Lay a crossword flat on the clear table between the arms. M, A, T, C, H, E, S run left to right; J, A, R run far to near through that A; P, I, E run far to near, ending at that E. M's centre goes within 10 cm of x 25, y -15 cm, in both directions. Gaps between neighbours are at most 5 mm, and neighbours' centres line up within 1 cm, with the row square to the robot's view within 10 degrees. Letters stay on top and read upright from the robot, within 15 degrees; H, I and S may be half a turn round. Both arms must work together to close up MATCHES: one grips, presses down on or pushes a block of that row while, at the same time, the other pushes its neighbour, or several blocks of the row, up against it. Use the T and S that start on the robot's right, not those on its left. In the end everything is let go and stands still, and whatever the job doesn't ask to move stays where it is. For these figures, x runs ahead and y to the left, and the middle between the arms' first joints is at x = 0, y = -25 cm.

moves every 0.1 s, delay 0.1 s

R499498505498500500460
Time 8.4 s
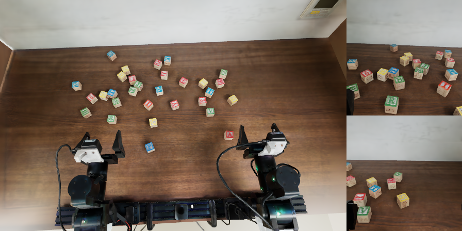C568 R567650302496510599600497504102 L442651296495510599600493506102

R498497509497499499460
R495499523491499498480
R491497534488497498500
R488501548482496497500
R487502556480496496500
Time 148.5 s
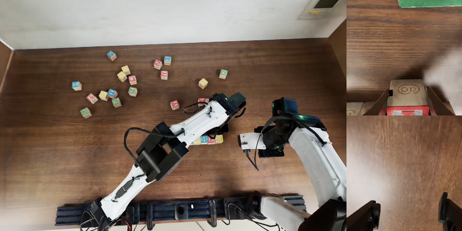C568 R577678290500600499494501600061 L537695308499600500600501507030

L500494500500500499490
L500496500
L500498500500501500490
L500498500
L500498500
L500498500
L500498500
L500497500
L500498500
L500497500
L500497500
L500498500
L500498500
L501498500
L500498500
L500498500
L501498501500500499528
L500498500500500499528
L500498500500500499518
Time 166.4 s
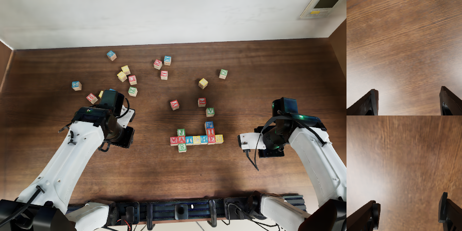C568 R577678290500600499494501600061 L454672295500600507597501476058

L498515489494503501500
L499516489493502501500
L500516489493502501500
L500517489493502501500
L500516489493502501500
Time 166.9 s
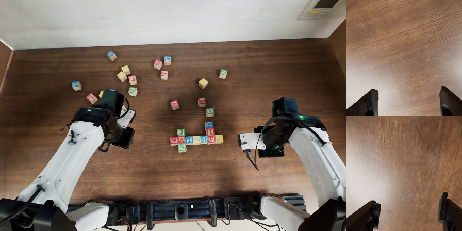C568 R577678290500600499494501600061 L454672294500600506597501474058

L499515489493502501500
L499515490494501501500
L499514490494501501500
L499514490494501501500
L499511492495501501500
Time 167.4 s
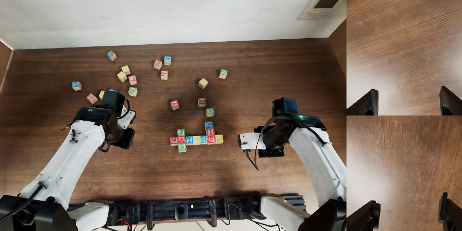C568 R577678290500600499494501600061 L454674293500600503596501474058

L500507495
L500503498
hold
hold
hold
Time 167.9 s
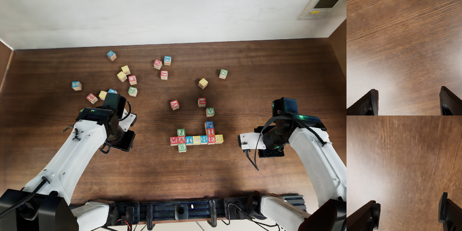C568 R577678290500600499494501600061 L453676291500600500596500473058

hold
hold
hold
hold
hold
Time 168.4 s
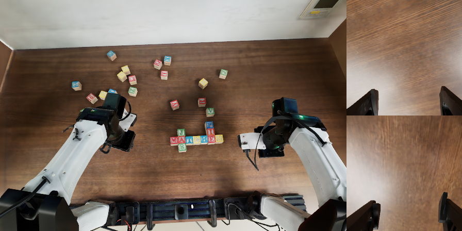C568 R577678290500600499494501600061 L453676291500600500596500473058

hold
hold
hold
hold
hold
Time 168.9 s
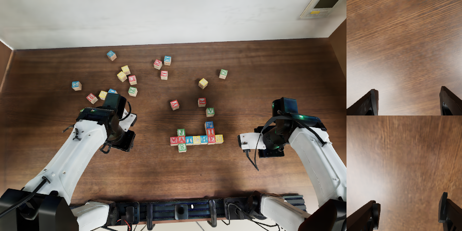C568 R577678290500600499494501600061 L453676291500600500596500473058

done
